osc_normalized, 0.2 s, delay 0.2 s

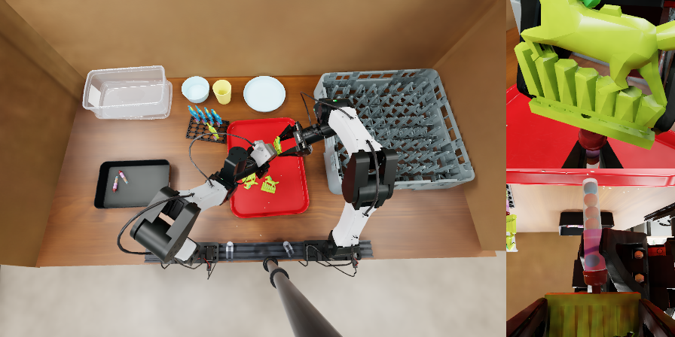R 336 -68 172, -20 88 -43, -98 -20 5, 54. L 327 -51 132, 50 -81 -32, -85 -52 -1, 10. Camera 29 30 895, 31 -1 -95, -2 -100 0

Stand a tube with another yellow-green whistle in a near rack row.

[-0.001, 0.001, -0.002, 0.004, 0.000, -0.002, 0.13, -0.001, -0.001, 0.004, -0.003, 0.000, -0.003, 0.93]
